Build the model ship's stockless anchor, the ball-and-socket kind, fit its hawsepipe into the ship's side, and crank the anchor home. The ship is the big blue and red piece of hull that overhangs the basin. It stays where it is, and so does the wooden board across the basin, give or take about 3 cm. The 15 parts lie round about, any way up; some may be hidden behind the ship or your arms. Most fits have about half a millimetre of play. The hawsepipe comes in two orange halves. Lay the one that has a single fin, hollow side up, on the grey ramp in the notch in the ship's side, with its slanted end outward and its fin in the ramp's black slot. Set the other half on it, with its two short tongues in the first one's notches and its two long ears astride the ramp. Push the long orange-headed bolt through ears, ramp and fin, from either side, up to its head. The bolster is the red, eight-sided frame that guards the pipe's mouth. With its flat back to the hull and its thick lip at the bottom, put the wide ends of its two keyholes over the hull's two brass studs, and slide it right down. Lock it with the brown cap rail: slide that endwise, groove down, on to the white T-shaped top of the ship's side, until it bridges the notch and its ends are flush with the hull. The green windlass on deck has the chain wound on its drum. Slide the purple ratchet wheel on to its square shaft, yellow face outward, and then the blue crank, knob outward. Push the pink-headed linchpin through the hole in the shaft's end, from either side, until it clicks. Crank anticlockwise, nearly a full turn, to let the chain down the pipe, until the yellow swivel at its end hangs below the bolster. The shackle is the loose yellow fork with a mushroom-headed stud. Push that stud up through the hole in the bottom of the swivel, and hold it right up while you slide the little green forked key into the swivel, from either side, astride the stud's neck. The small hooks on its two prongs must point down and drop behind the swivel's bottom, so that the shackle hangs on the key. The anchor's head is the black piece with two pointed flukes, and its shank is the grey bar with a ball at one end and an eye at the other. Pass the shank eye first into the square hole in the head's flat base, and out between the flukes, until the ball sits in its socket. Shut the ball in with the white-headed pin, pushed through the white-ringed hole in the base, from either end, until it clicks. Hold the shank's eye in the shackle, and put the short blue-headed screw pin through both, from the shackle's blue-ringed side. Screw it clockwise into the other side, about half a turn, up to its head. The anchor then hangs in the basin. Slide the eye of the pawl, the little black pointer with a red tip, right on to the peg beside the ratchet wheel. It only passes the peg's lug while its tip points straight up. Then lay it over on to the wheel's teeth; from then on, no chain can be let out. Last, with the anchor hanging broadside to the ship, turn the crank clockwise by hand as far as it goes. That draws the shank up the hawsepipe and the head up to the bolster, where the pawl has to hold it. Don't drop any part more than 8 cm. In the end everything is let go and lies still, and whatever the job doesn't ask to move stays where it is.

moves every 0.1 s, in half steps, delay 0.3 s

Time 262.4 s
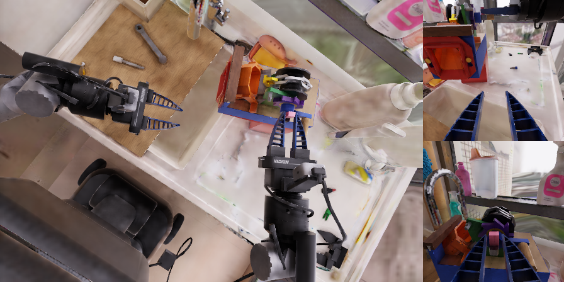C580 R562623280508502600600501492023e538630144 L504650281597517483483500402033e376651269

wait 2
R507494484496502501500 L495510528497486508505
R511488467494502502500 L490520559493474516505
R509490474 L491512542498482510500
R526500488486508502511 L491510542499480511500
R544502494474514506511 L486518557494470518500
R533486498484510500506 L490508540498480510500
R528496502490506498500 L488510539498480510500
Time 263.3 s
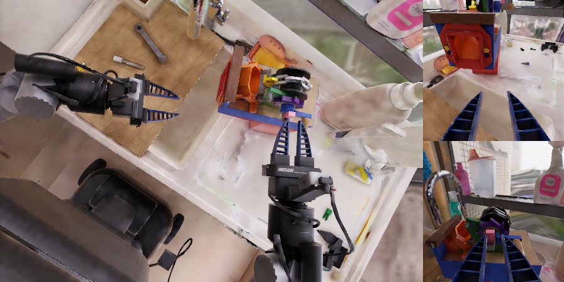C580 R564622275510506599599503490025e539627141 L503653289597525495496495400037e376651268

R535518504487506503500 L481520555497470515500
R527512504491504502500 L478522561500466518500
R510502502 L477524556501466517500
L472522550505464515500
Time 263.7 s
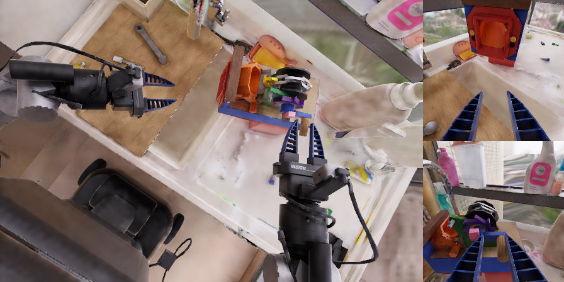C580 R571623275516519597598504483033e541626144 L500656299593535512515493401037e379654265

L467524544506464513500
L455528536508466509500
L446528533511466507500
L465520517505478503500
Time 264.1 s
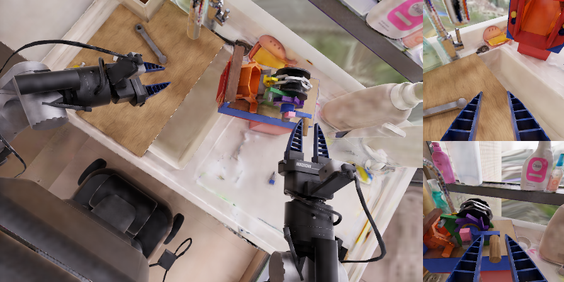C580 R573624275517521596598504482033e543625145 L494662312581546536541499409037e385658258

L462516511503480500500
L444516521507474499500e472492455
L446522517506476500500e469488463
L444520511507480502500
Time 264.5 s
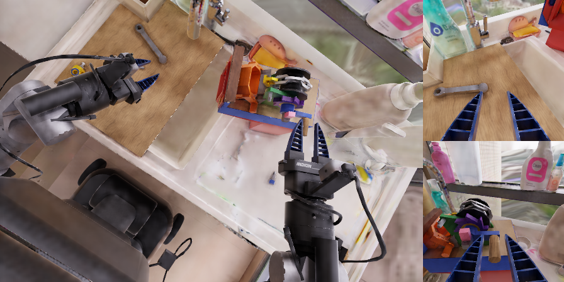C580 R573624275517521596598504482033e543625145 L485666318570546555559506420037e386660247

L434518512506480498500
L428520511505478496500
L450514509503484500500
L450512503502486499500e468480478
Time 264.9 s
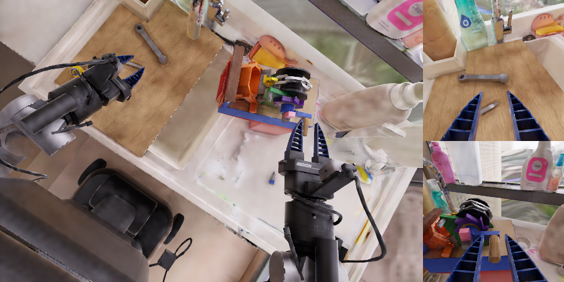C580 R573624275517521596598504482033e543625145 L474669322560542568572510431037e381658238

L436510502503484495500e457472468
L426516497502486496500
L448512497500488497500
L445508494500490497500
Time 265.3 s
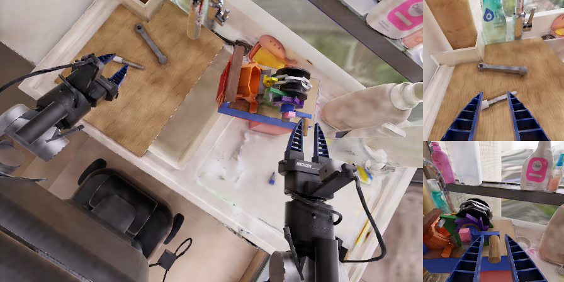C580 R573624275517521596598504482033e543625145 L462671324552538576580509441037e377654228

L436506489500490494500e466460458
L426510487499488496500
L448508489499492498500
L456506488499494498500
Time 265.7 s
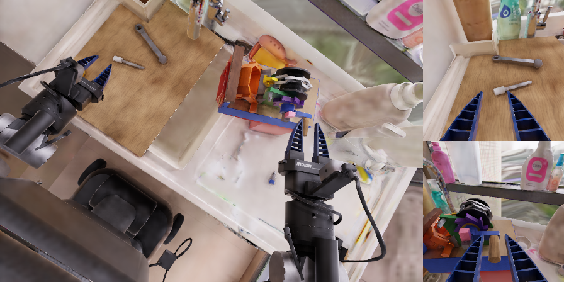C580 R573624275517521596598504482033e543625145 L450673323547536581585506448037e372648219

L460502487499496496500
L461504488
L469502492499498498500
L475502492
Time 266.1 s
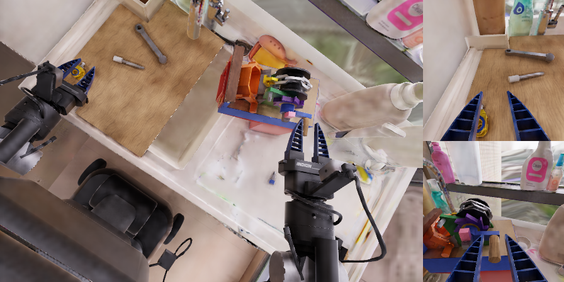C580 R573624275517521596598504482033e543625145 L440674320544535583588503452037e367641212

L481502493500498497500
L485502495
L486504496e489488499
L486502496e487488500
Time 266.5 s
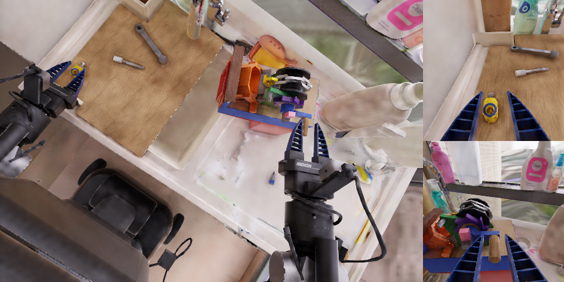C580 R573624275517521596598504482033e543625145 L434674319543535583589502454037e365637208

L488502495498500501500
L488502495
L492500497
hold
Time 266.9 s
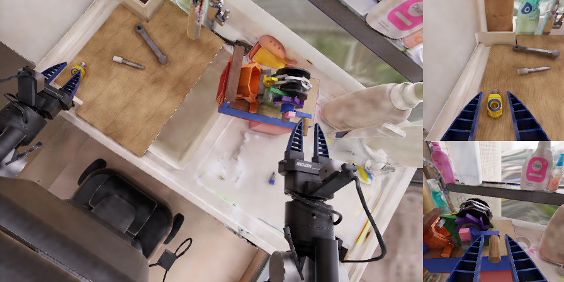C580 R573624275517521596598504482033e543625145 L432674318543534584589501454037e364635207

hold
hold
hold
R498506501 L503510500500500497500
